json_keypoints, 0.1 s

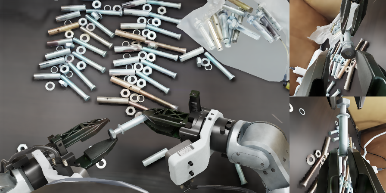R 270 -9 90, 24 91 -35, 53 18 83, 10. L 236 52 102, 63 -76 -16, -59 -34 -73, 30. Camera 85 -19 759, 31 3 -95, 9 -100 0
{"right": {"points": [240.8, -118.2, 131.4, 261.8, -12.2, 77.1, 277.7, -6.8, 102.1]}, "left": {"points": [160.4, 143.0, 120.9, 221.6, 43.6, 83.4, 251.1, 60.5, 120.3]}}

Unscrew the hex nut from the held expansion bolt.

{"right": {"points": [240.6, -117.8, 131.8, 264.1, -10.9, 81.6, 274.6, -7.3, 98.3]}, "left": {"points": [157.4, 140.4, 118.2, 227.0, 49.3, 74.9, 236.6, 47.1, 123.1]}}
